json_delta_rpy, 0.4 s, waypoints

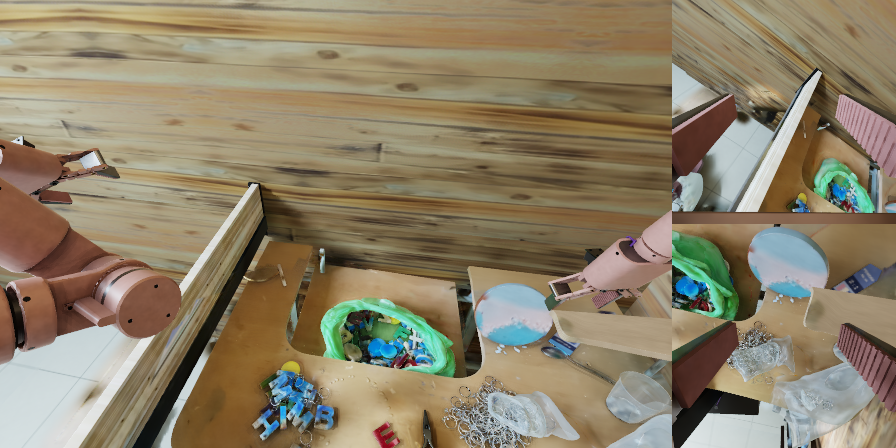R 432 -441 261, 26 0 -97, 3 -100 1, 81. L 527 407 462, 79 -1 -62, 28 -88 37, 81. Base. Camera 57 0 743, 79 -1 -61, -1 -100 0

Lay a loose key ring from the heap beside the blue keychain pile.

{"right": {"position": {"x": -5.6, "y": 70.5, "z": -48.2}, "rotation": {"roll": 0.6, "pitch": 5.1, "yaw": 24.0}}, "left": {"rotation": {"roll": 0.0, "pitch": -0.1, "yaw": 0.0}}, "base": {"forward": -0.1, "left": 0.0, "turn_left": 0.0}}
